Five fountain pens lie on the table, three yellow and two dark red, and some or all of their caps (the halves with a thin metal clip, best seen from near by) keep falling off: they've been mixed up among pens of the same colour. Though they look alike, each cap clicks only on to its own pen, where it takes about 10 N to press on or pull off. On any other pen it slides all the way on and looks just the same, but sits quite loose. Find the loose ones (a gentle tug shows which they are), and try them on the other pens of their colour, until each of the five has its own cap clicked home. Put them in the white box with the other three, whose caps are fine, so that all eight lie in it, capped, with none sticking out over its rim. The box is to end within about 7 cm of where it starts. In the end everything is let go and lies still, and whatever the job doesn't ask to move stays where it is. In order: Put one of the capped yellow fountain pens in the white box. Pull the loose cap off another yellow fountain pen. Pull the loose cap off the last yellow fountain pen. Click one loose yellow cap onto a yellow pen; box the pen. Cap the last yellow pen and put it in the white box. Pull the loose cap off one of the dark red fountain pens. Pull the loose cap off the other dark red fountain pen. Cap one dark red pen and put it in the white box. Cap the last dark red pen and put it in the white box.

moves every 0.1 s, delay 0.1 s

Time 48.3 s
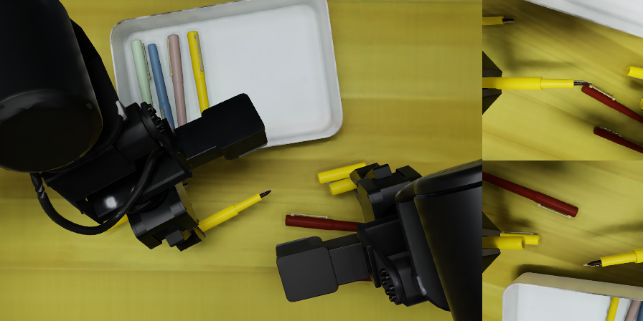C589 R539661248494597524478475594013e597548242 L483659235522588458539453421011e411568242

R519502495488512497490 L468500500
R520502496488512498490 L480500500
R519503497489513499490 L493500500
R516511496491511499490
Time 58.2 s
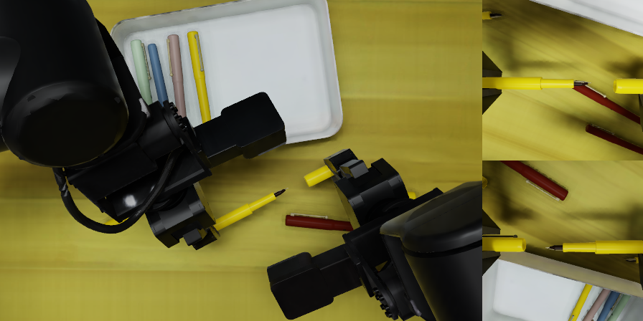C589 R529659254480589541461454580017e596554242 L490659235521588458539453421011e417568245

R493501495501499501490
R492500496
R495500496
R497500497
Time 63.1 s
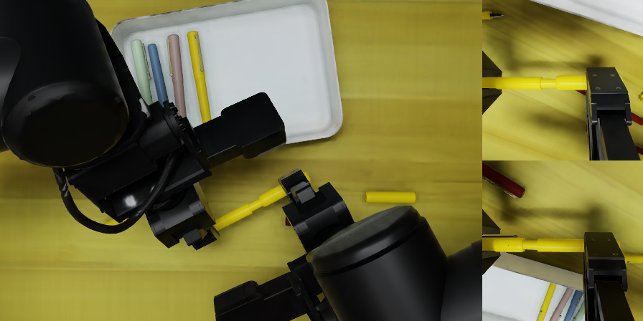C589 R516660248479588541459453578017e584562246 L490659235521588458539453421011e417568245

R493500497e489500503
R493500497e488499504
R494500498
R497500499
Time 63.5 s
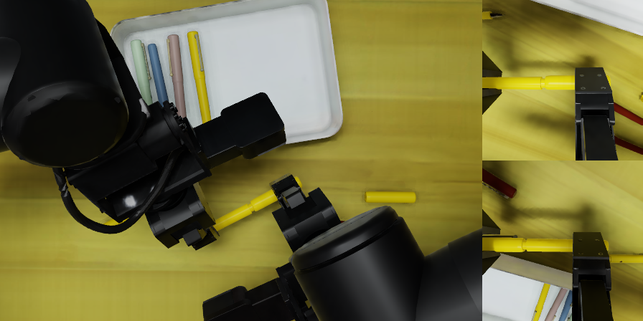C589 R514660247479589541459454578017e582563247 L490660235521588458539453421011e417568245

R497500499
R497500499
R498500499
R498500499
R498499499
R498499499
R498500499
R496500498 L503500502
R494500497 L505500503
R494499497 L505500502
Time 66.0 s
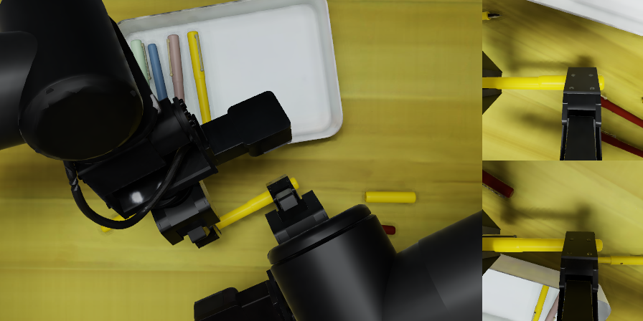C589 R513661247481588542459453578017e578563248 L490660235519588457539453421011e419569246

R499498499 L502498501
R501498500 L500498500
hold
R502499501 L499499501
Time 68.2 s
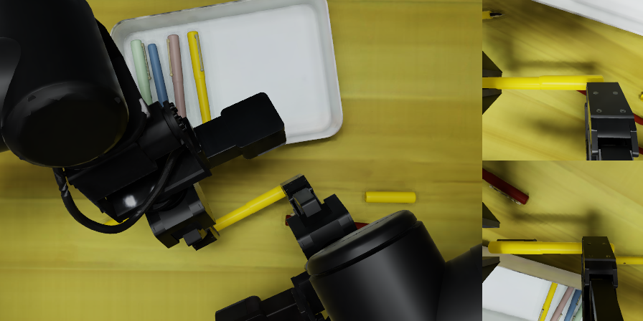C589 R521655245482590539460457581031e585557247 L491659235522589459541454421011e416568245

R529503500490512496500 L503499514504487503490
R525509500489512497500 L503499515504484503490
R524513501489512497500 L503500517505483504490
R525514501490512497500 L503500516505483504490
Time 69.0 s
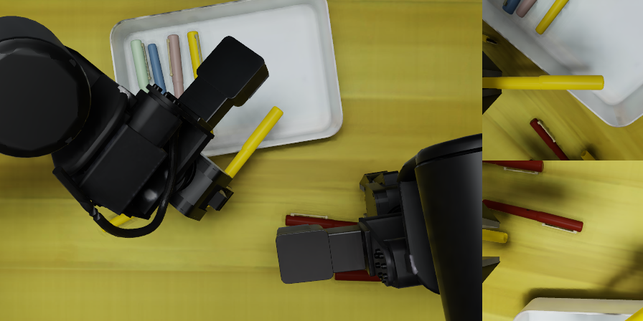C589 R543665244499599510490490599031e599554240 L493659249523596483577471444011e412569242

R522512501491510499500 L505499514503483505490
R517509503493508500500 L503499514503484506490
R508505501496505500500 L504499514502484505490
R502501503 L505499514502484505490
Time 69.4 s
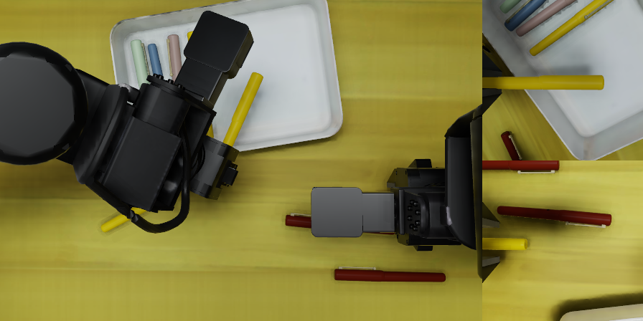C589 R551669244501600499502501600031e603554238 L494658255518598492591480464011e411571241

R498500500 L505499514502484506490
R497499500 L506499513501484506490
R497499500 L506499514500483505490
R497499500 L505499514500485505490e509511500
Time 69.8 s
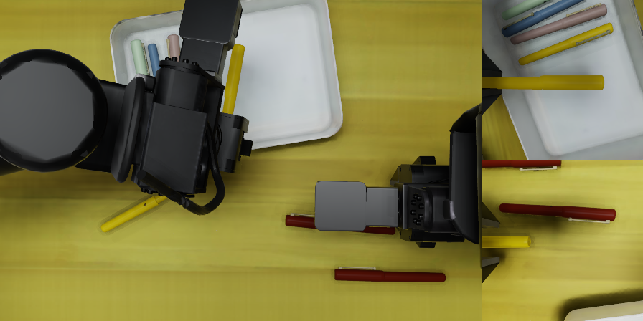C589 R550669244500600499502501600031e603554237 L496658261510599498599489487011e414574242

L503500509500491504490e506508500
L504500506500492502490
L503499507500491503490
L503499507500492503490
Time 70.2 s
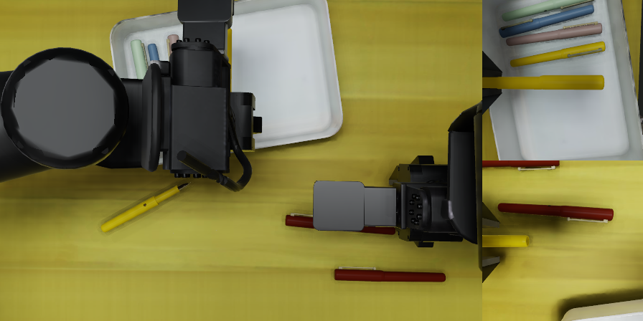C589 R550669244500600500502500600031e603554238 L497658265506600500600494499011e416576242

L503500506500493502490
L502500506499493502490
L502500505499493502490e508495506
L503499506500493503490e509493507
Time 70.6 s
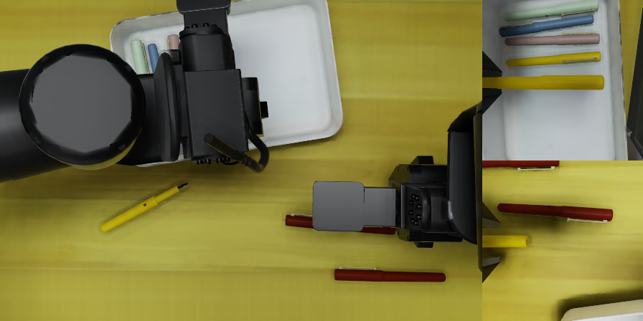C589 R550669244500600500502500600031e603554238 L498658267502600499600498510011e418577243

L501499505500496503490
hold
hold
hold
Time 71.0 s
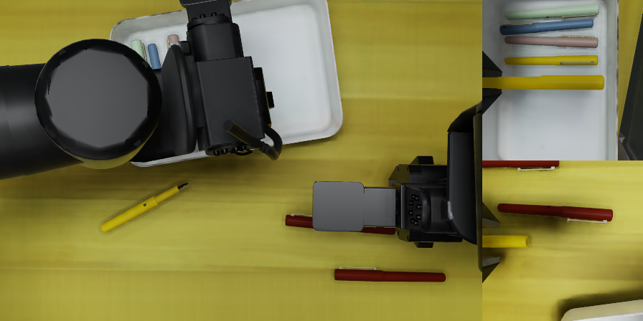C589 R550669244500600500502500600031e603554238 L498657268500600499599500515011e421575244

hold
R505507499 L499513500
R509515498 L499525501
R509520498 L499530498
R505520498 L500529498
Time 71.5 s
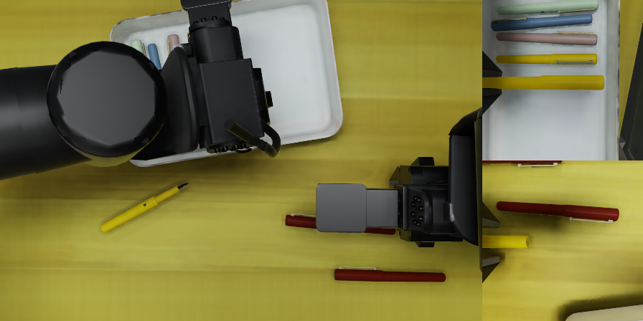C589 R551672244500600500502500600031e603555237 L498663269500600500599500515011e422577244

R502512499 L500525498
R501505499 L499522498
R501501501500501500469 L500516498
R500501501500501500469 L500512498
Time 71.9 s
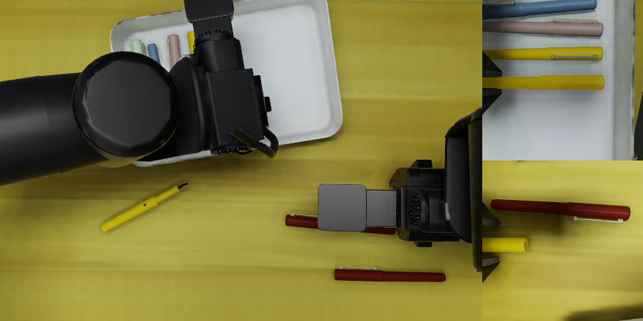C589 R552676243500600499502501600020e603558237 L498673269500600499599500515011e425581243

R500501502501501500480 L500507499
R501501502501500500487 L500504499
R501501501500500500487 L500502499500501500517
R501501500500500500487 L500502498500501500517
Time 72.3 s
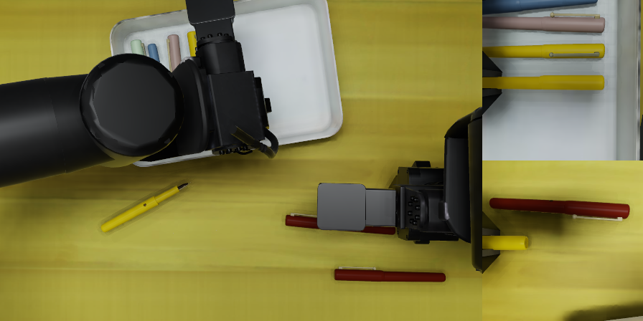C589 R552676243500600500503500600014e603558237 L498674269500600499599500515013e426582243

L500502498500500500513
L500501499
hold
hold
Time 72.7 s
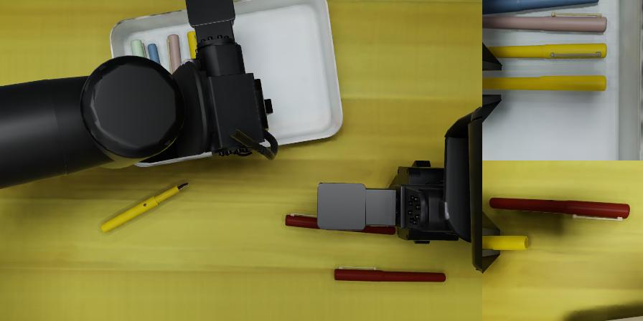C589 R552676243500600500503500600014e603558237 L498675269500600499599500514026e425581243

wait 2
L500499500
L500484500
L499470500
L501475503
L499475501501502499506
L495469497500505500506
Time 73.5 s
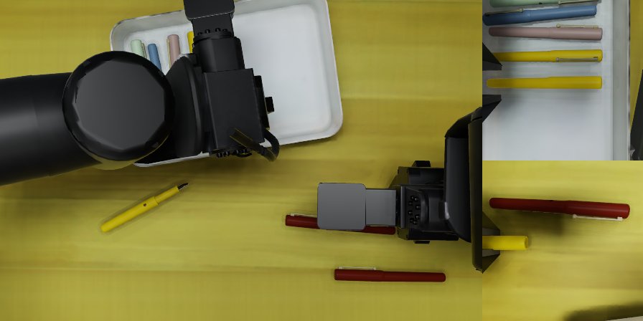C589 R552676243500600500503500600014e603558237 L498666267500600499599501513028e422578244

L495464499501505499500
L490476493501511499500
L483489487500517500500
L479500485500518501500
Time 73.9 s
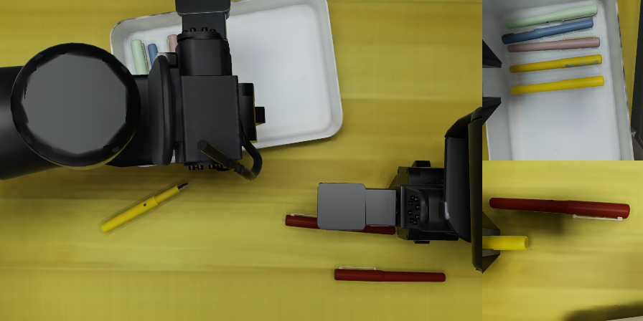C589 R552676243500600500503500600014e603558237 L493656264500600499600500497031e416572243

L479505484500518500500
L479507483500518500500
L479507483500518501500
L479507483500518501500
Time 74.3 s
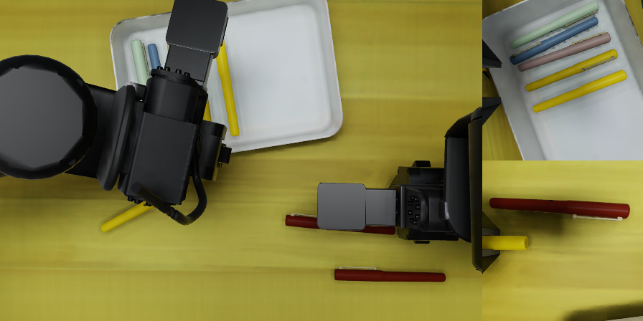C589 R552676243500600500503500600014e603558237 L485659257500600499595500470031e410570241

L479507483500518500500
L479507483500518500500
L479507483500518500500
L479507483500519500500
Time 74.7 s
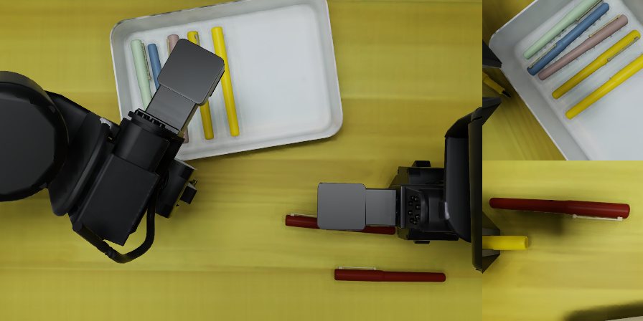C589 R552676243500600500503500600014e603558237 L477662250501600500584499445031e406568239

L479507483500519501500
L480507483500518501500
L481507484500517500500e490503491
L488504490500510500500e492504492
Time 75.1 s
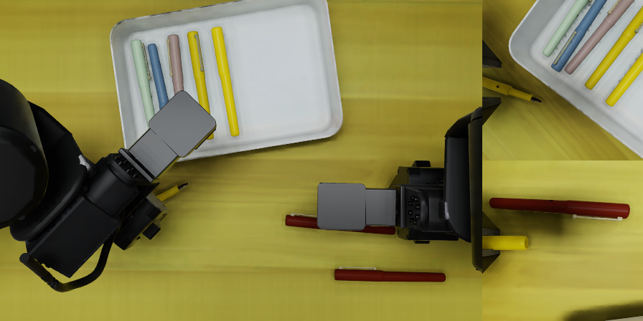C589 R552676243500600500503500600013e603558237 L468665244500600500566500425031e402567237

L492503491500508500500
L491504492500510500500
L490504491500509500500
L491503492500507500500
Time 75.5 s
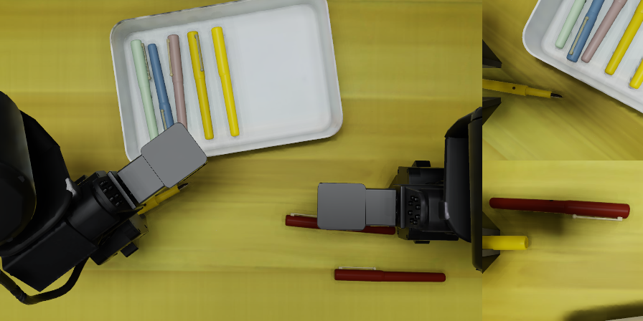C589 R552676243500600500503500600013e603558237 L464667241500600500556500417031e400568235

L495502494499504500500
L496502495500504500500
L495502496500504500500
L495502494499504500500
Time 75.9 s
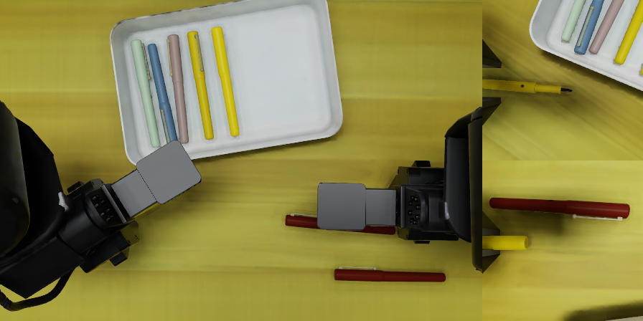C589 R552676243500600500503500600013e603558237 L463668239500600500551500414031e399567234

L495502496500504501500
L495502496500504501500
L496502496500503500500
L497501498
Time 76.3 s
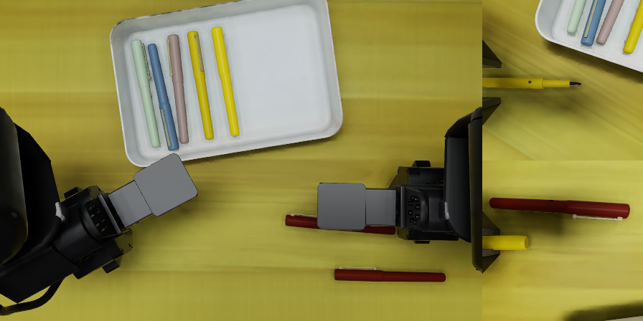C589 R552676243500600500503500600013e603558237 L461669238500600500546500411031e398567233

hold
hold
hold
R501486500 L499509499
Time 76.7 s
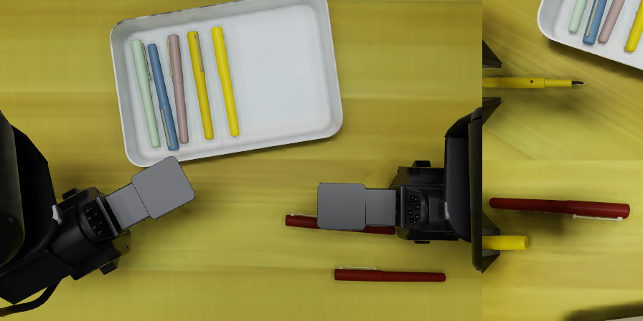C589 R552676243500600500503500600013e603557237 L461669237500600500546500411031e398568233

R501472500 L499517499
R491466505505496501490 L500519498
R482466508509491501490 L501517499
R477477507511488501490 L501509500
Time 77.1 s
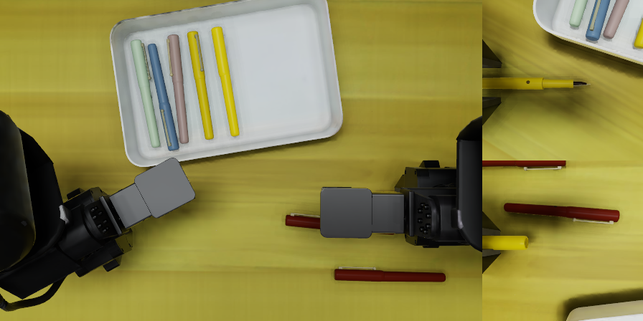C589 R550665245500600506498494600013e604553237 L460675237500600500546500411031e399570233

R475488508512487502490 L500503500
R475494507512486502490e490508506 L501501501500499500469
R476496505511487502490e490510505 L501501501500499500469
R475497503510487504490 L501500500500500500481
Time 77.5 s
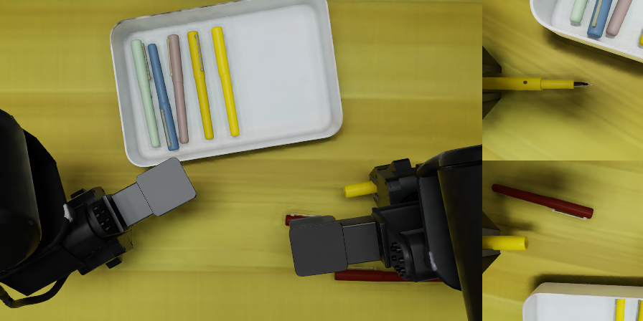C589 R542661249497598522482478596013e600553240 L460676237500600500546500411016e399571233

R477498504510487504490 L501500500500500500490
R487499501506492502490 L501500500500500500490
R489499500505494502490 L501500500500500500490
R488498502506493502490
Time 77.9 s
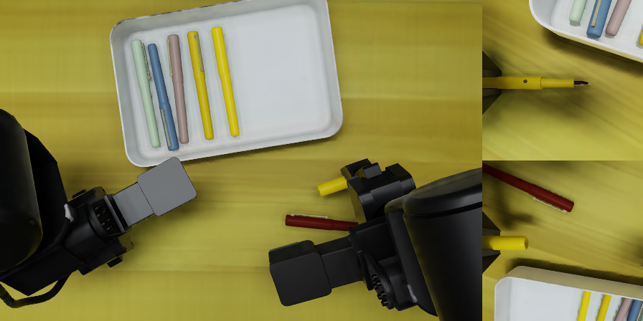C589 R533660252488593534469464588013e597554242 L460676237500600500546500411011e400571233

R488499500504493502490
R491499501504495502490
R494499501503497501490
R495500499502497501490
